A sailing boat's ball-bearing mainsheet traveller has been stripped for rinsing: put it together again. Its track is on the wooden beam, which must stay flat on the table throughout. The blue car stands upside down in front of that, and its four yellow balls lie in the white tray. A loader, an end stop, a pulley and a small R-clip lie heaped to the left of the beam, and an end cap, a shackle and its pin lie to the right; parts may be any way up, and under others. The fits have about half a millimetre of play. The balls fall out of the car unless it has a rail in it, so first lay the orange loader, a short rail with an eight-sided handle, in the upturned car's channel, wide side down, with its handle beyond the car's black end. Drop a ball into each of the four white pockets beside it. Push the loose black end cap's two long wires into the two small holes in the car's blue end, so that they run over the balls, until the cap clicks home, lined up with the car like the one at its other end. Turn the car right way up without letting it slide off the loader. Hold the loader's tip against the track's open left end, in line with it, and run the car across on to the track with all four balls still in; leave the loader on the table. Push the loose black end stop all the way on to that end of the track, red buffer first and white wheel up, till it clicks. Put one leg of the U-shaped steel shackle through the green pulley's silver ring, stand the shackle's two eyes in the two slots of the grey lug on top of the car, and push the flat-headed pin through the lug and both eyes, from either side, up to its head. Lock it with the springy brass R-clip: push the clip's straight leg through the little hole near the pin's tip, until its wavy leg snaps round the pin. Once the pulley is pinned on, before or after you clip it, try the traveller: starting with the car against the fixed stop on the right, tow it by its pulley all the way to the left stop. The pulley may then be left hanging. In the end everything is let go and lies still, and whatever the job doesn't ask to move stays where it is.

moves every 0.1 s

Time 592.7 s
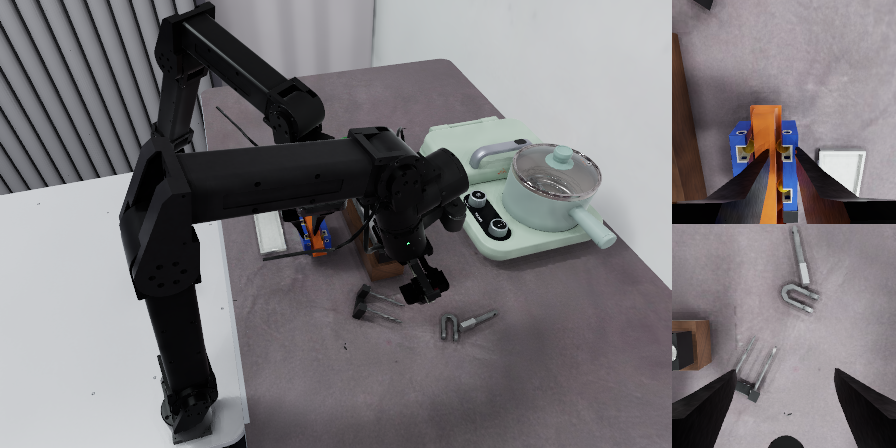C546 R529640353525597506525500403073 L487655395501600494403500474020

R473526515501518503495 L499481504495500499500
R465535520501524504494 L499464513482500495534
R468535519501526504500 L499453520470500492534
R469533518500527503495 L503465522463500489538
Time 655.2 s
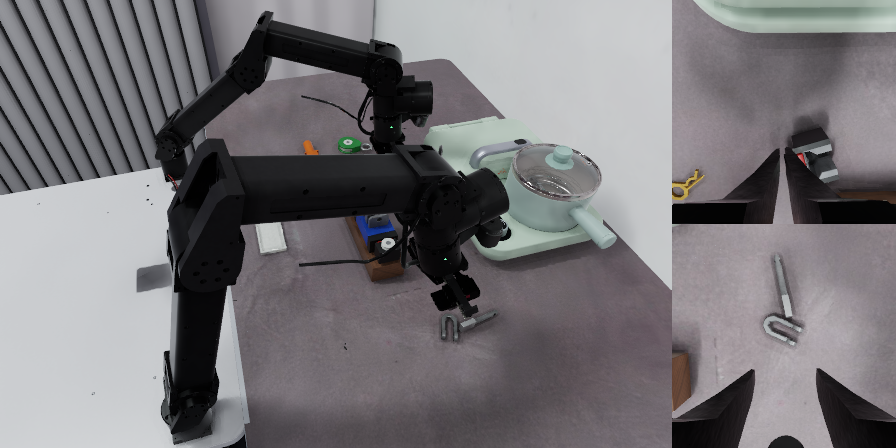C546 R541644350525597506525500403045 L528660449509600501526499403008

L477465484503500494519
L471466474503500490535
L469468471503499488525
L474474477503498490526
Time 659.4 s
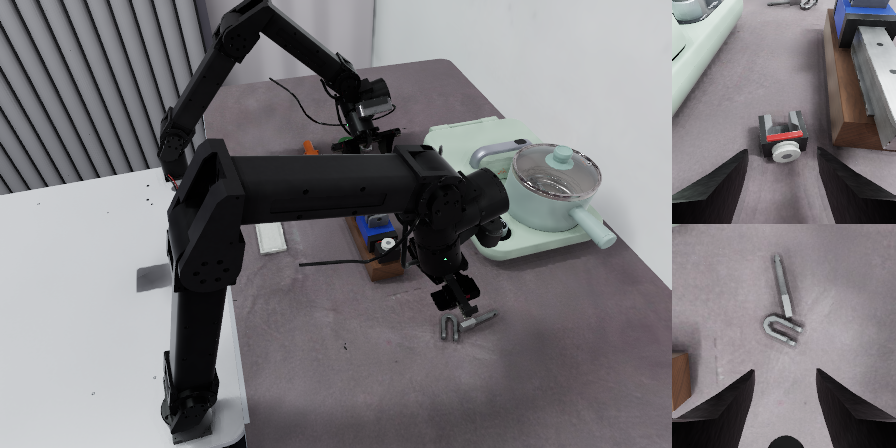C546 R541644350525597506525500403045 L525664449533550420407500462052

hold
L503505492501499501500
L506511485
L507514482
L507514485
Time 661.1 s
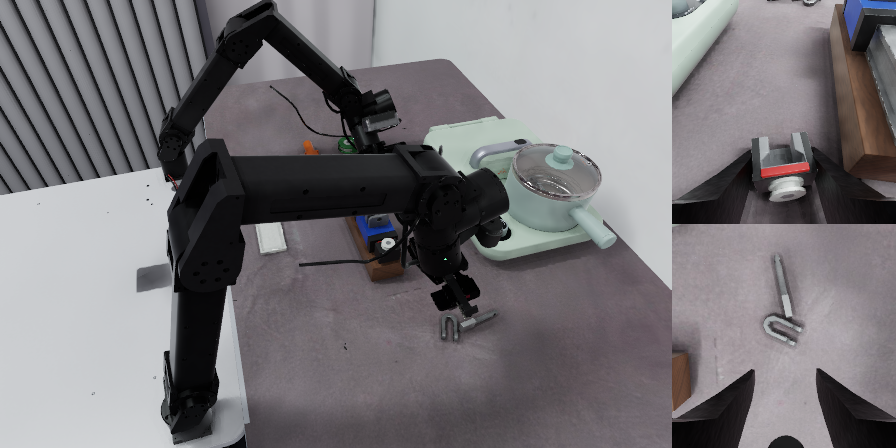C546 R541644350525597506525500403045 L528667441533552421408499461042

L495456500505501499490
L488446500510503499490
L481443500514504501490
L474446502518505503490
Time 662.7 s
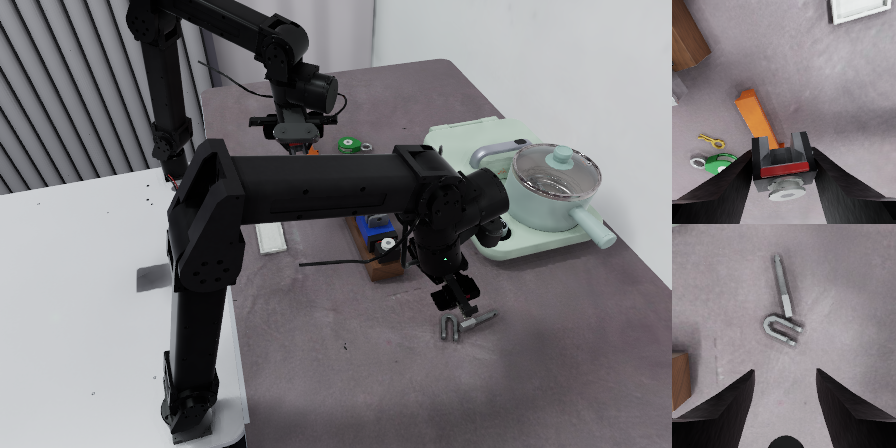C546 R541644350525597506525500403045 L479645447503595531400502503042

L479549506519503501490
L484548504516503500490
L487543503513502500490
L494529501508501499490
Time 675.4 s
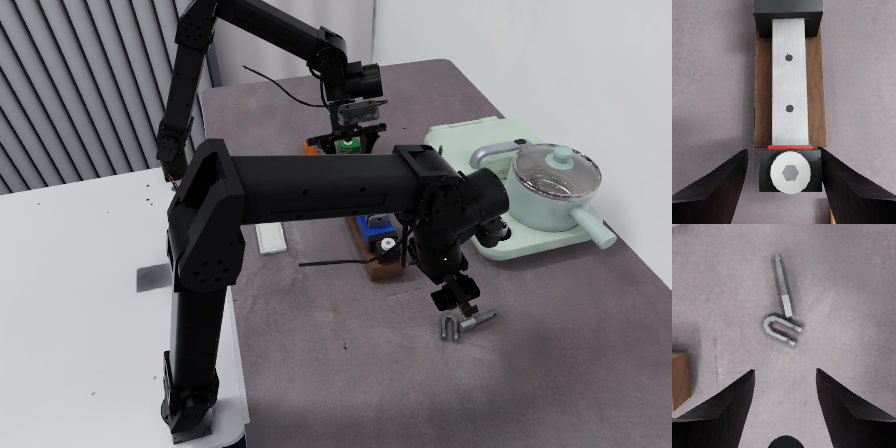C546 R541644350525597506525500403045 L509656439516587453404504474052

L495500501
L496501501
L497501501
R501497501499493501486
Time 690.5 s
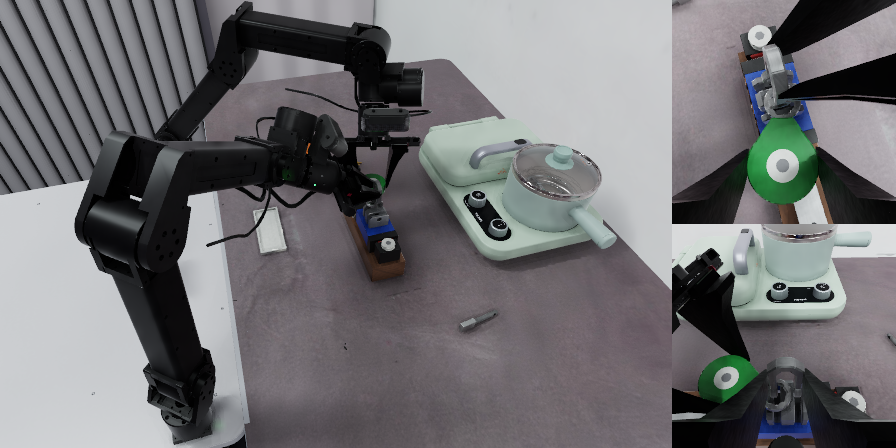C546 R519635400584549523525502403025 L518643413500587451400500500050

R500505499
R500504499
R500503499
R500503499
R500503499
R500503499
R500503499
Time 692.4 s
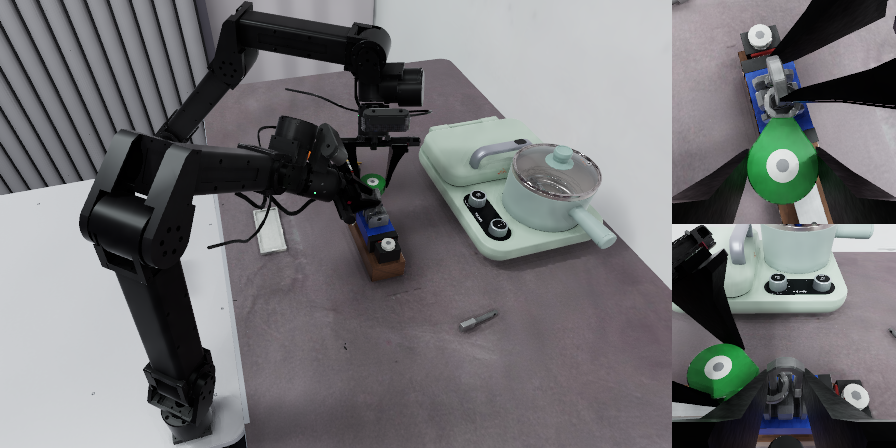C546 R518639400584549522525501403025 L518643413500587451400500500050

R500503500
hold
hold
hold
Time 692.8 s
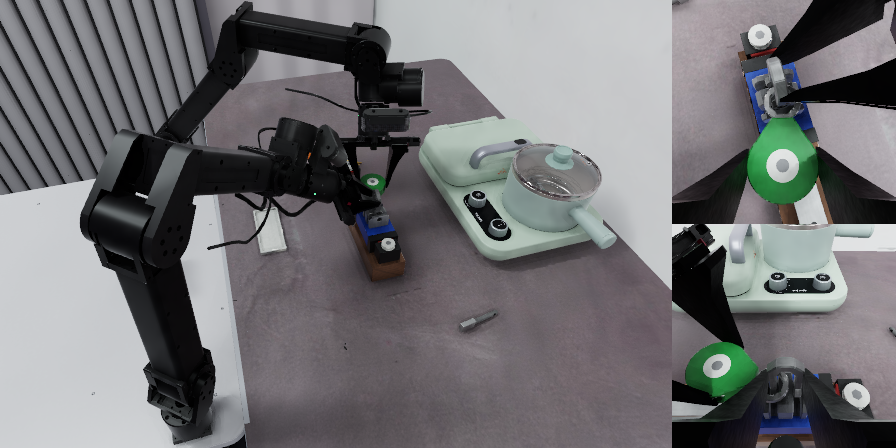C546 R519640400584549522525501403025 L518643413500587451400500500050

R500500501500500500514
R500500501500500500514
R500500500500500499511
hold
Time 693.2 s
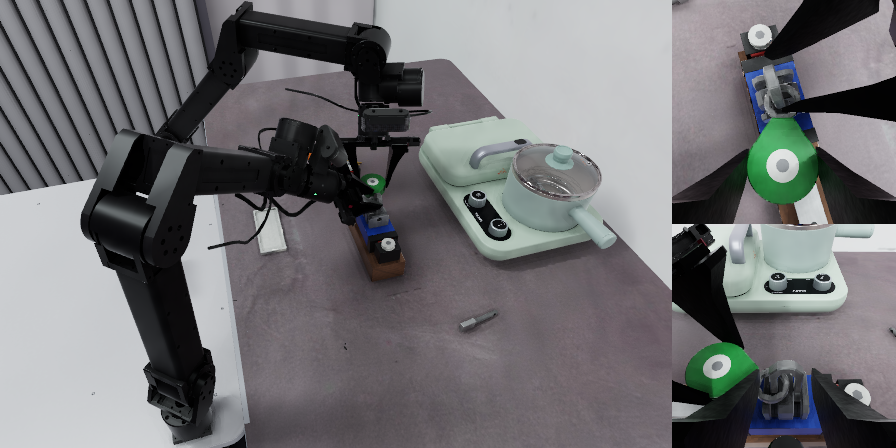C546 R519640400585549522525501403038 L518643413500587451400500500050

hold
hold
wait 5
R494496499
R488492497
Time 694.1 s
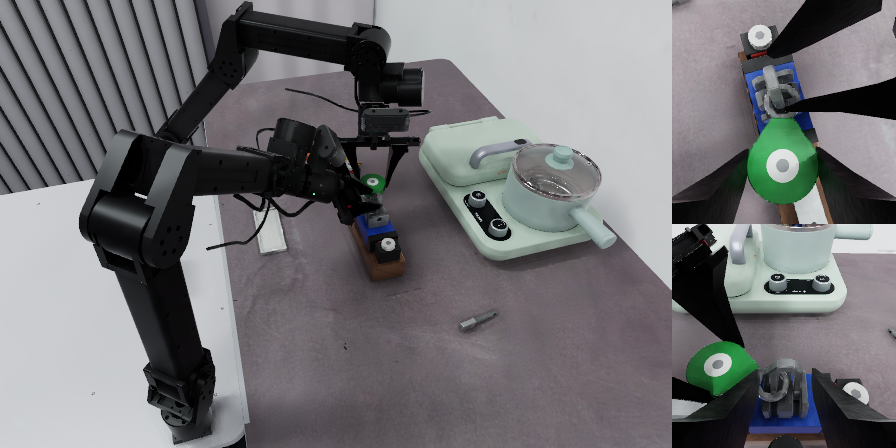C546 R517639399585548522525500403039 L518643413500587451400500500050

R484485491500500502500
R483482487500500503500
R501480476498498507490
R517480469496496511490
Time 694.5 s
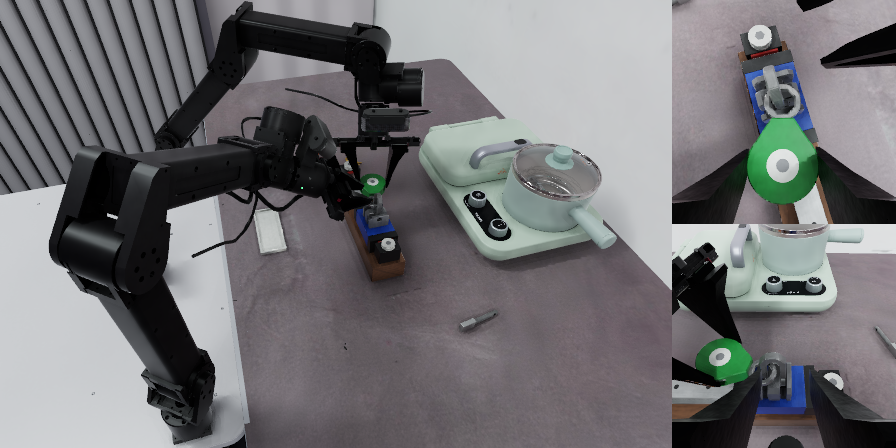C546 R515632393582552523526501403033 L518643413500587451400500500050

R531492462494495515493
R532505462493492516500
R533520461492491517500
R534524462493490517500
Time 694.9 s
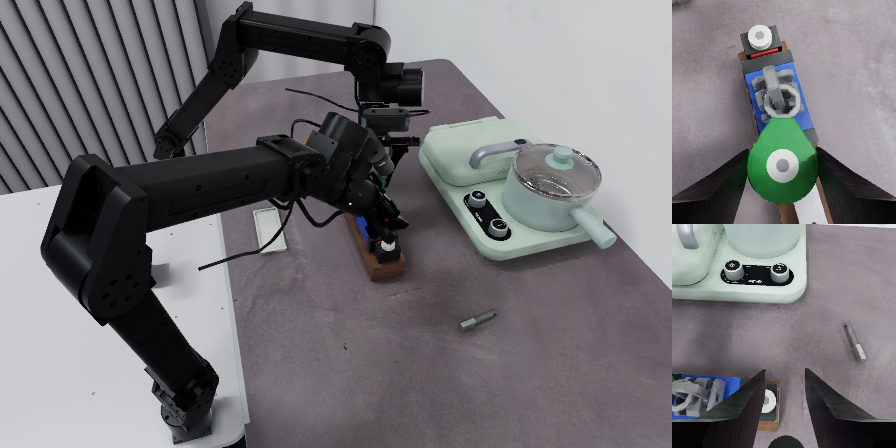C546 R529633377569569522531499405028 L518643413500587451400500500050

R534526463494491517500
R533526463494491516500
R531529466495491515500
R530532467496491514500
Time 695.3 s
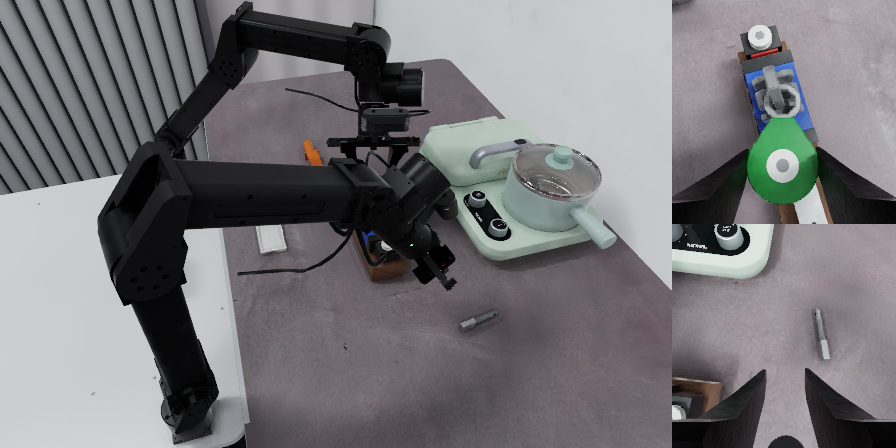C546 R543644361553582520538498407028 L518643413500587451400500500050

R526539472497492513500
R524542475497492511500
R518537483498494509500
R514528488499495506500
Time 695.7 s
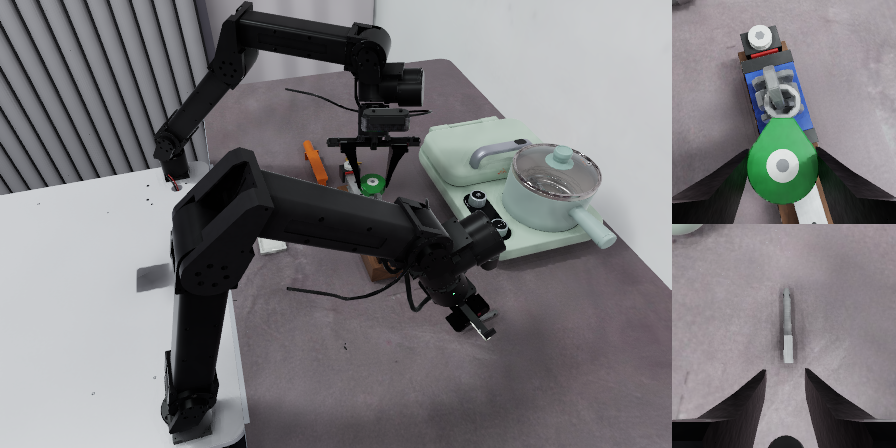C546 R551659351540590518543498410028 L518643413500587451400500500050

R507512497501496503500
R503503501502498501500
R501498504
R500499503
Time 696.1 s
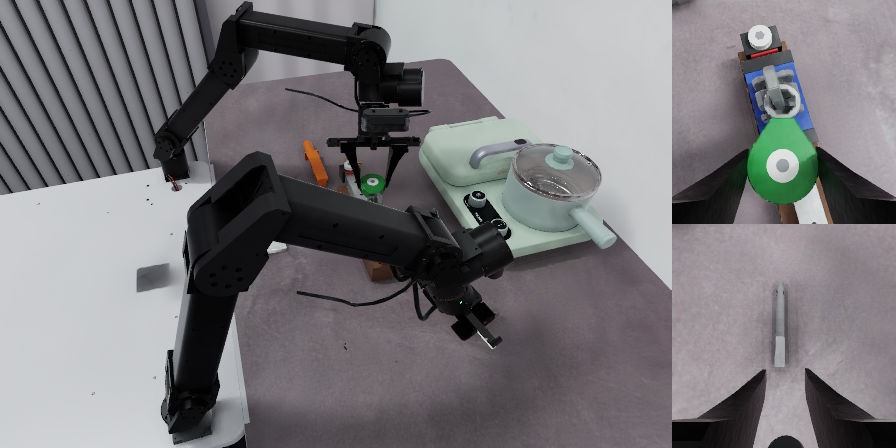C546 R552662350538591518545498411028 L518643413500587451400500500050

R501498503
R500499503
R500499502
hold
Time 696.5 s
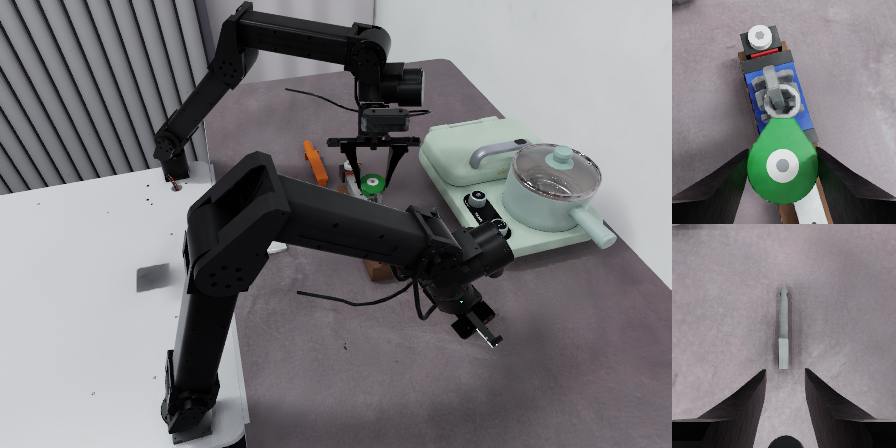C546 R552661351538590519546500411028 L518643413500587451400500500050

hold
hold
R503508503
R506517505
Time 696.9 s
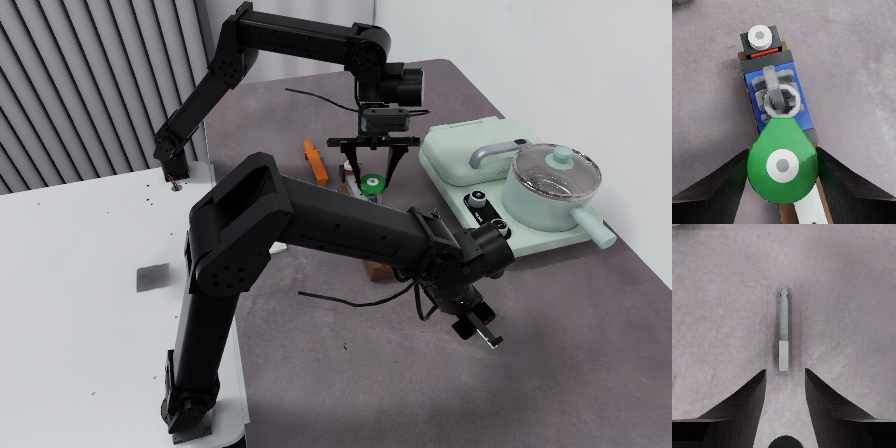C546 R553663351538590520546500411028 L518643413500587451400500500050

R507521506
R507519506
R506514505
R505511504
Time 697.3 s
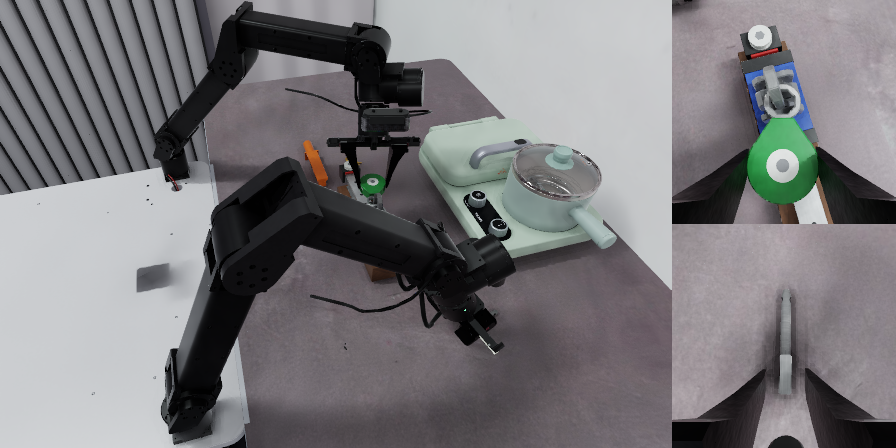C546 R555669353538590520546500411028 L518643413500587451400500500050

R503505502
R502502501
R500501501500501500472
R500501501500501500472
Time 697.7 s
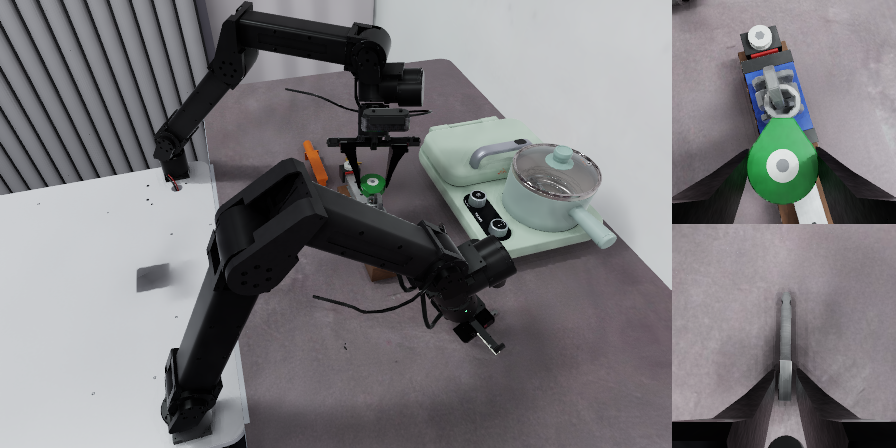C546 R556670353538590520546500411012 L518643413500587451400500500050

R500501501500501500486
R500501501500500500493
R500501500500500500493
R500501500500500500493
R499493500
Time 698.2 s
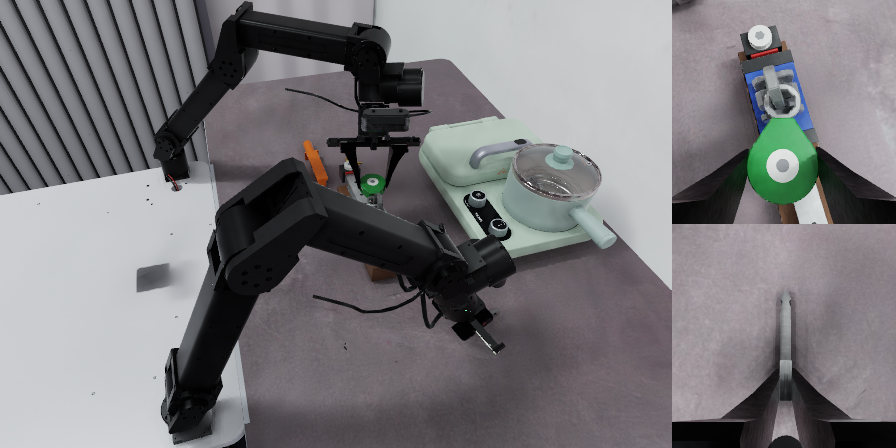C546 R556670353538590520546501411009 L518643413500587451400500500050

R499485499
R493474499504502505493
R489467500508503508493
R475472501516506518493
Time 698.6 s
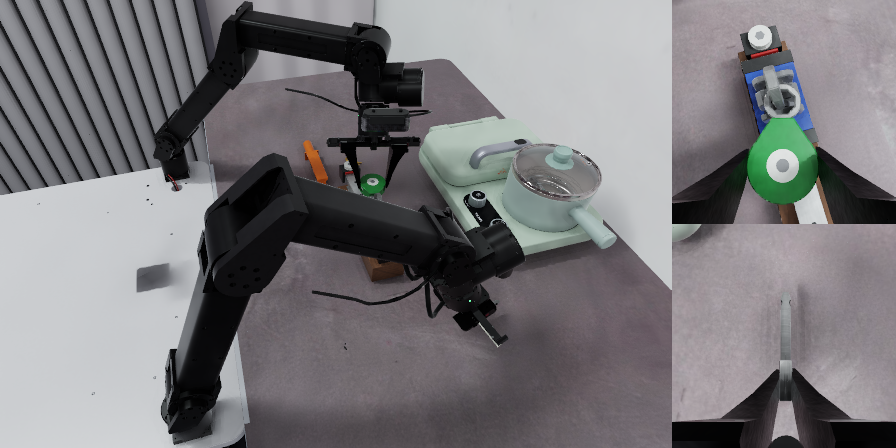C546 R554661353533591525543509410009 L518643413500587451400500500050

R464479502522508525493
R455493503527510531493
R453501505528510533493
R458510506526509530493
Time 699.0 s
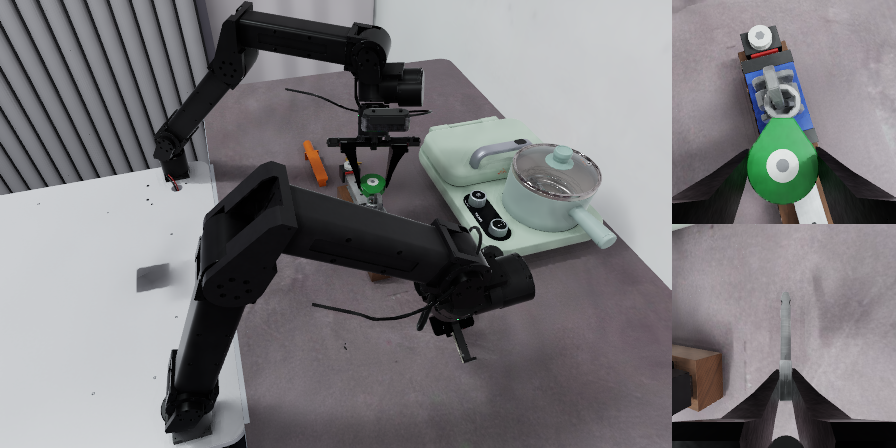C546 R539659354506586551522549415009 L518643413500587451400500500050

R464514506524508526493
R477513505516505517493
R487510504510503509493
R494507503505501503493
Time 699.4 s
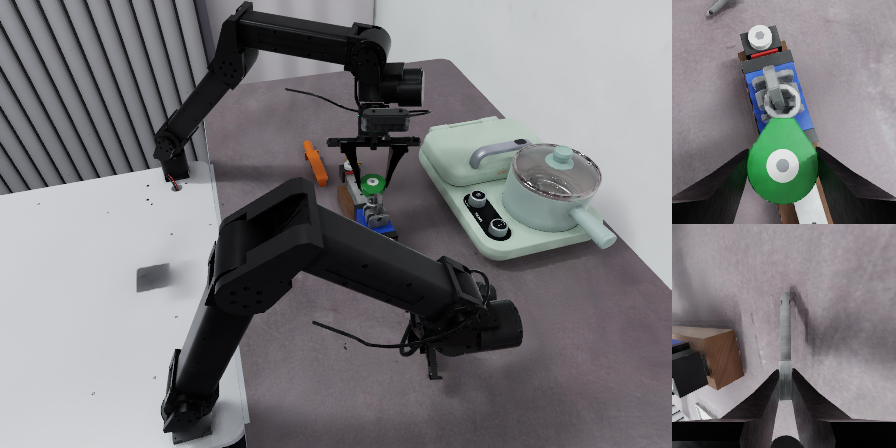C546 R532664356494576565505565424009 L518643413500587451400500500050

R497506501503501501493
R499502501
hold
R498501499
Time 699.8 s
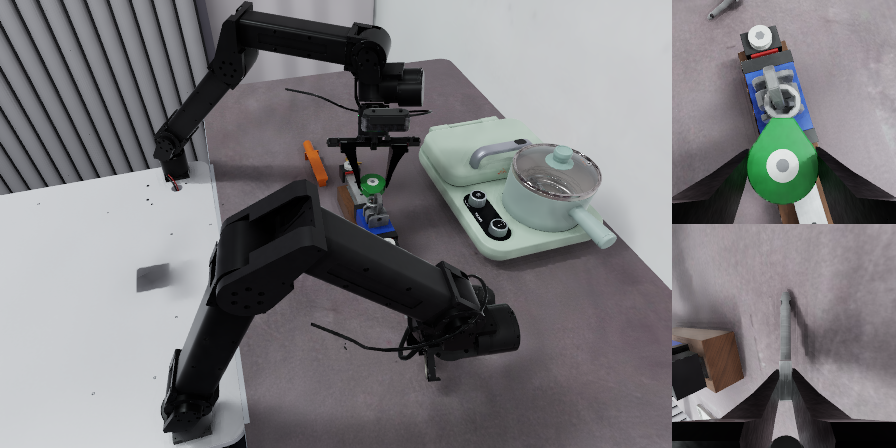C546 R532665356495575566505566425009 L518643413500587451400500500050

R498500499
R498500499
R497500499
R498500499
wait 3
R499501500500499501516
R499501500500499500516
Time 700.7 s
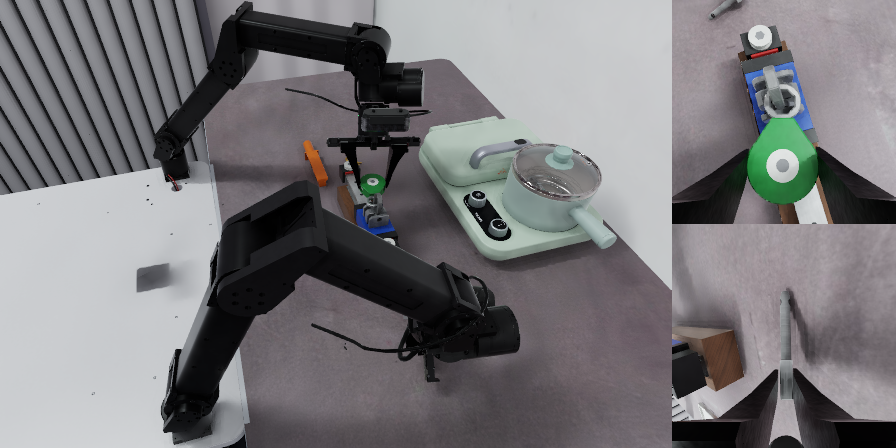C546 R531665356494574567503567426016 L518643413500587451400500500050

R500500500500500500512
R502498500
R502499500
hold
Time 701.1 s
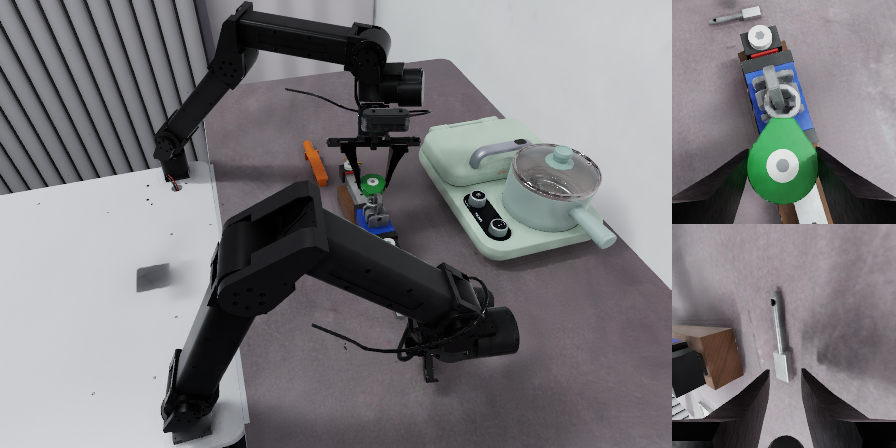C546 R531665356494574567504567426023 L518643413500587451400500500050

hold
R501493496
R502487491500500499500
R502479485498498497500
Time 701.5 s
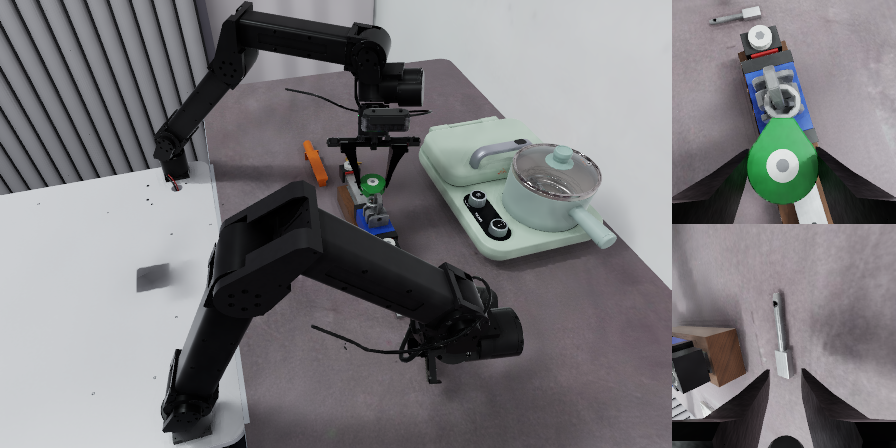C546 R532663354495574567504567426023 L518643413500587451400500500050

R500474483496497495500
R496476488489492485512
R494481494483489477512
R494492498479486472507
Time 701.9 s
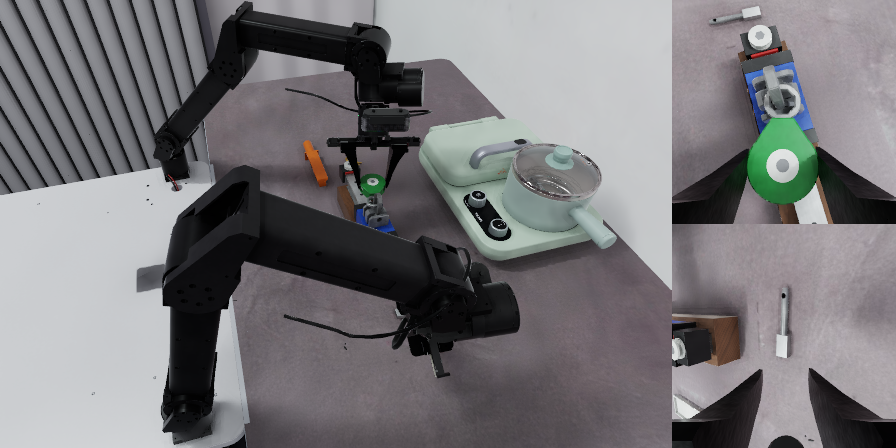C546 R531654349503582557520556419034 L518643413500587451400500500050

R497500499478486470500
R499508497479487470500
R501511497479487469500
R503516498483490474500
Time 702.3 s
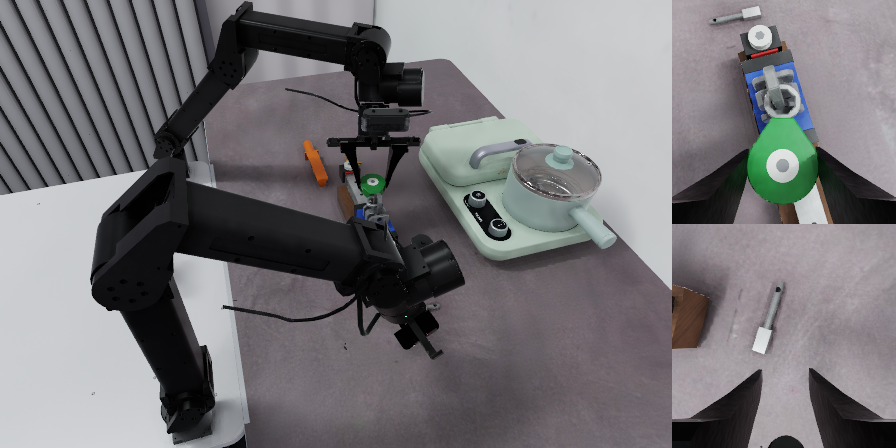C546 R527658348529590534551516415034 L518643413500587451400500500050

R505518499487492478500
R506511500493496487500
R507501501497498493500
R506496502500499496500
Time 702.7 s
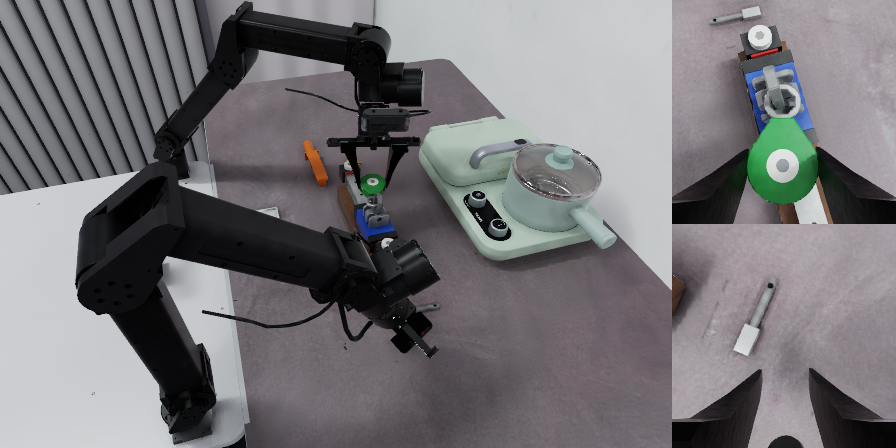C546 R528662348539588528557501418034 L518643413500587451400500500050

R503498502
R502498501
R502499501
hold
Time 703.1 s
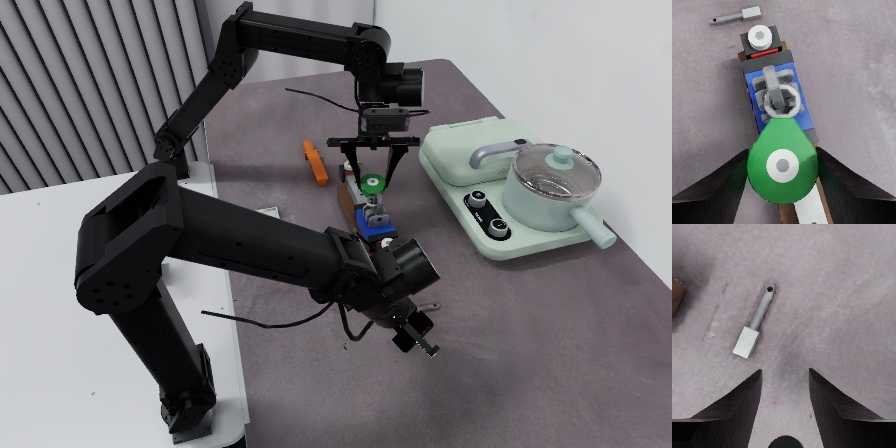C546 R529662348540587528557500418034 L518643413500587451400500500050

hold
hold
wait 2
R494492511504512494500
R487483521507524487500
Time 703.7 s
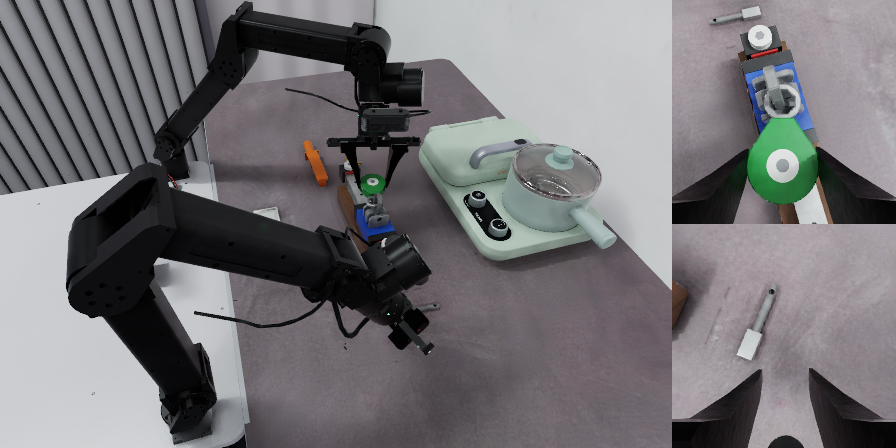C546 R527661351546585527552499414034 L518643413500587451400500500050

R486496527510533482500
R489515525511536481500
R495515512508526488500
R503500502506514493500
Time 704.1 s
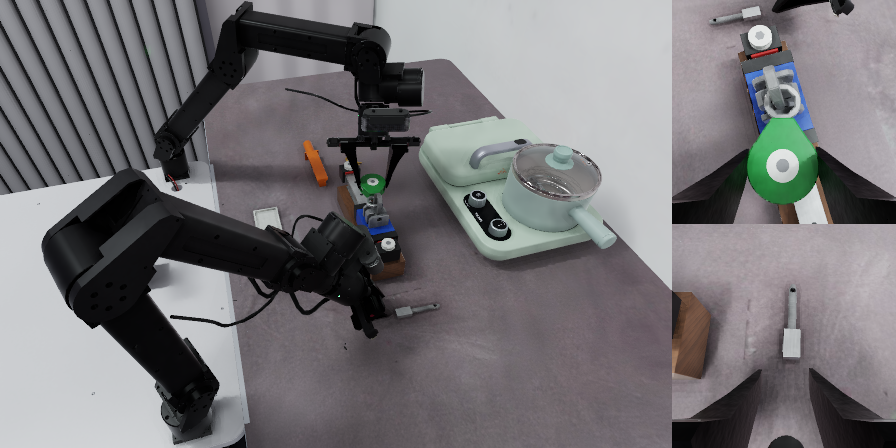C546 R522665360566573516523500403034 L518643413500587451400500500050

R507492498503507496500
R503497498501503499500
R502499498
R501499498
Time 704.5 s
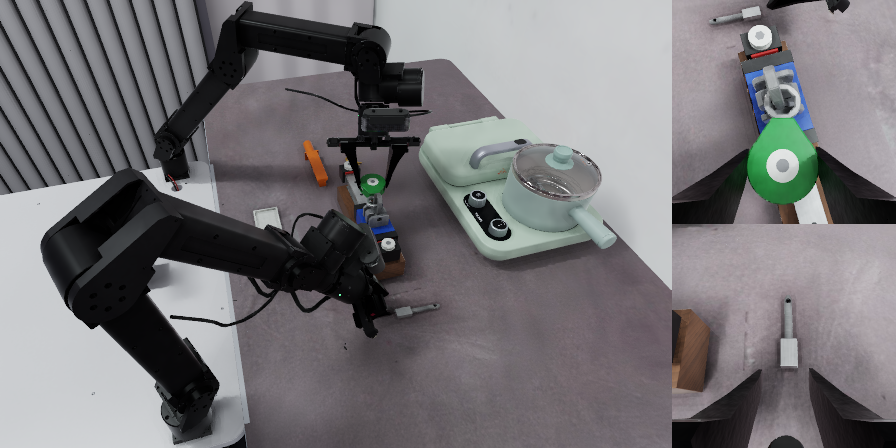C546 R523664360568572516520502402034 L518643413500587451400500500050

R501499498
R501499498
hold
hold
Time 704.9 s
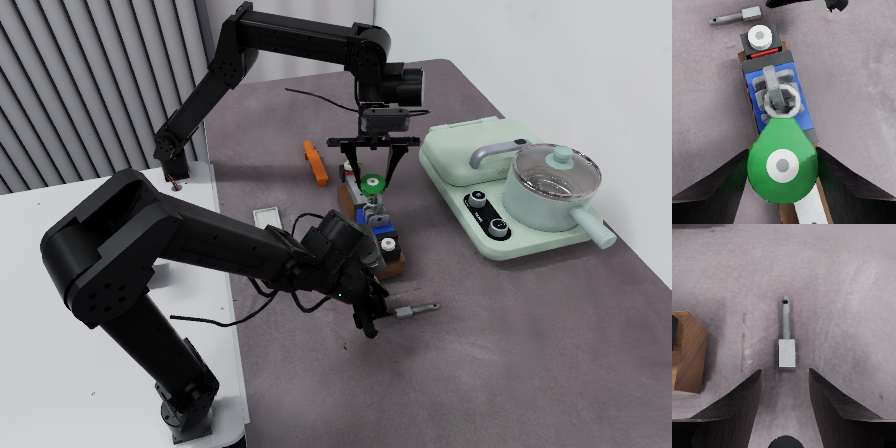C546 R523664359568572515519502402034 L518643413500587451400500500050

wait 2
R507506501
R514511503
R516513505
R515512506
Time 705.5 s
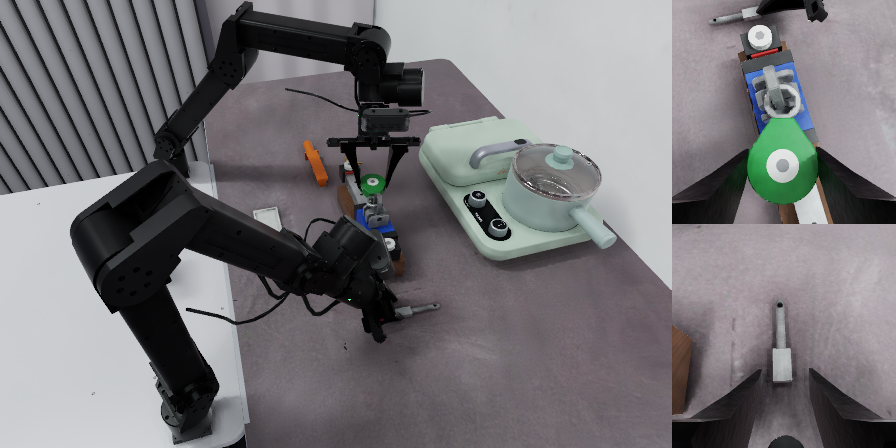C546 R527668359568572513517501401034 L518643413500587451400500500050

R512509506501497498500
R509507505501497499500
R504503505
R501501504
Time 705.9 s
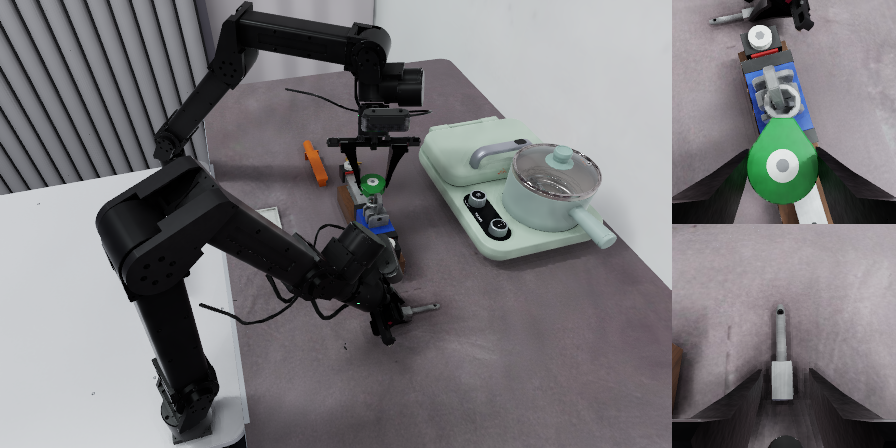C546 R530670360569572514518502402034 L518643413500587451400500500050

R500500503501499500473
R500500503501499500473
R500500503500498500485
R500500503500498500493
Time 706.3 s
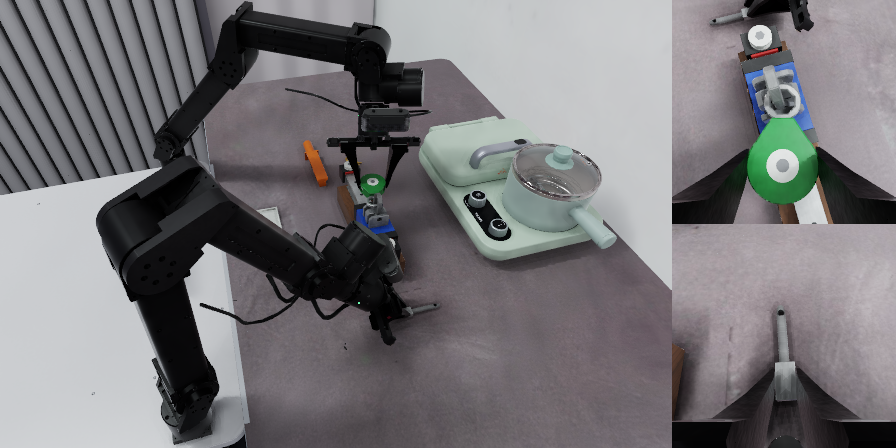C546 R530670360569571514519502402016 L518643413500587451400500500050

R499501502500499500493
R499501501500500500493
R499493500
R499485499
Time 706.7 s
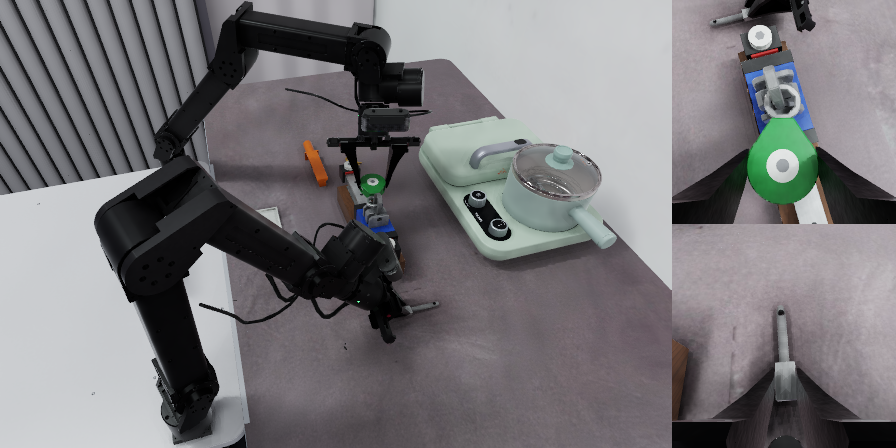C546 R530669361568571515520502402016 L518643413500587451400500500050

R499475502500493500490
R499471504500487500490
R497471507499476500490
R496473510499467499490
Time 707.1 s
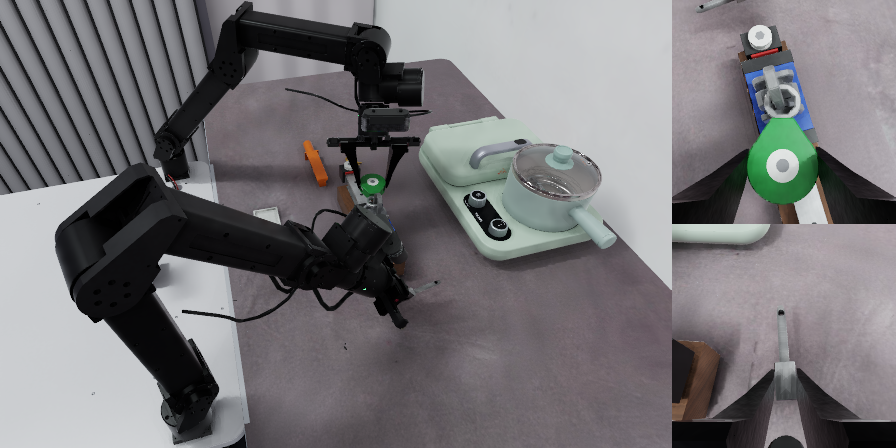C546 R530658362565570529538503408016 L518643413500587451400500500050

R494477513499460499490
R493478515499457499490
R491481516500456499490
R490484516500455499490
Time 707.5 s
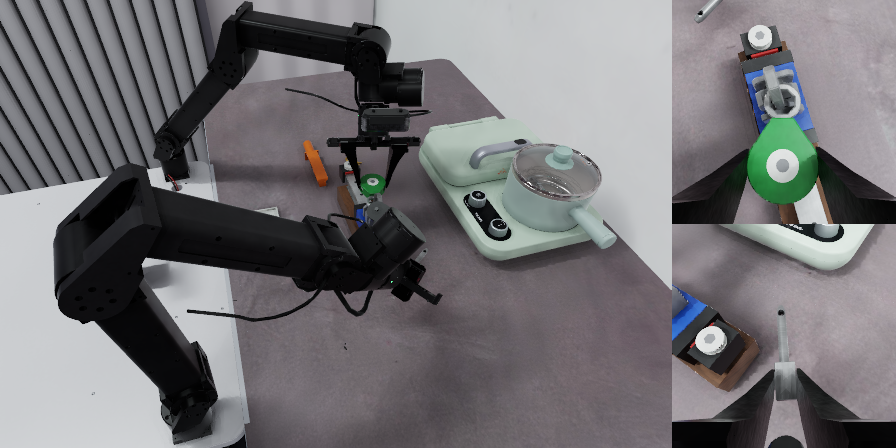C546 R530649367544569557578502438016 L518643413500587451400500500050

R489489516500455499490
R488491515501454499490
R487494514501455500490
R486497513501456500490
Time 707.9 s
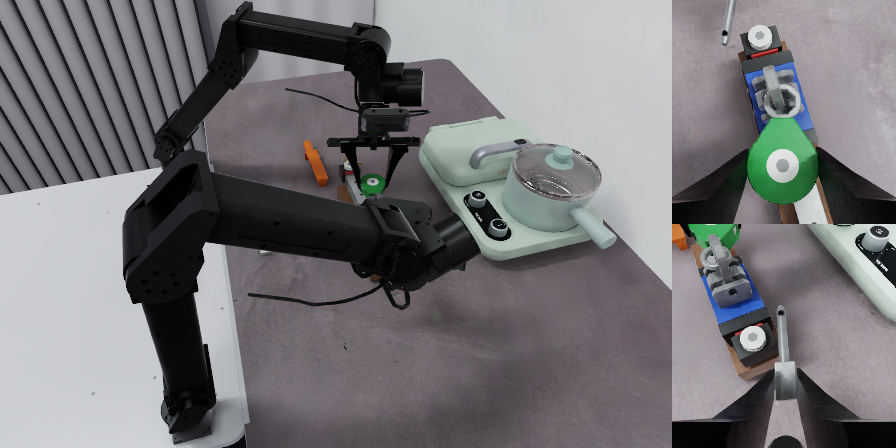C546 R529646372509569572599500488016 L518643413500587451400500500050

R485500514501460501490
R484501513502465501490
R484504511502478502490
R486505510502490503490
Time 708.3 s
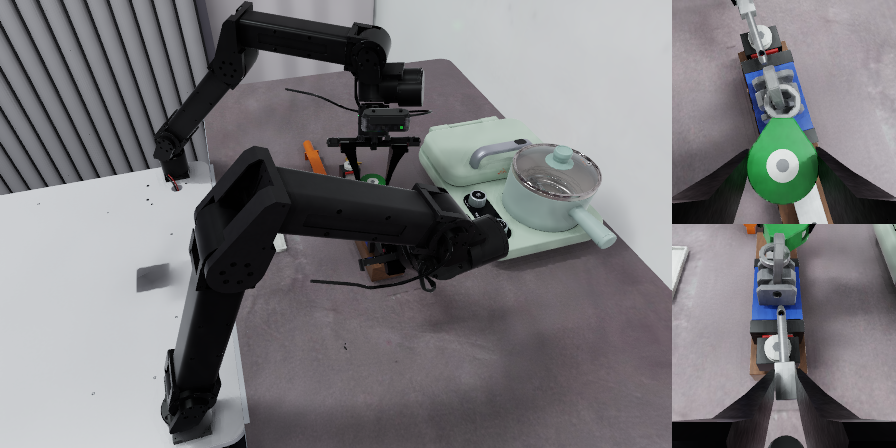C546 R526648376484569570597499524016 L518643413500587451400500500050

R491503506502497503490
R494500503502499503490
R496499501501500503490
R496499501501500503490
R496499501501500503490
R496499501501500503490
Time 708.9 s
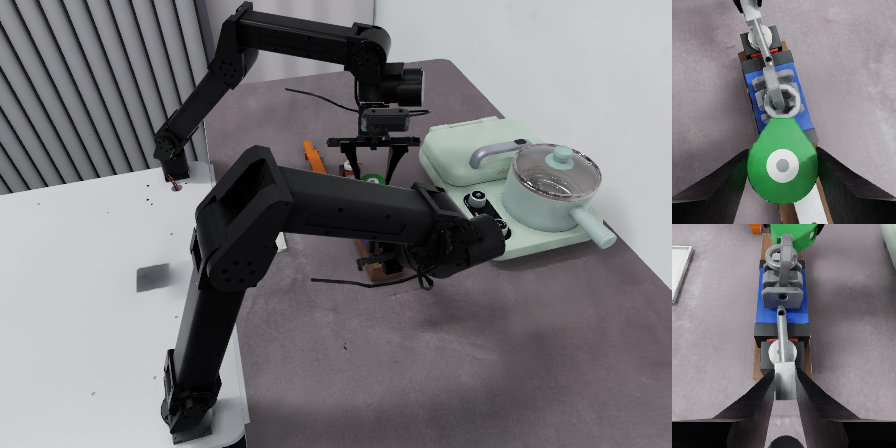C546 R526648377482569570597499525016 L518643413500587451400500500050

R497499501
R497500501
hold
hold
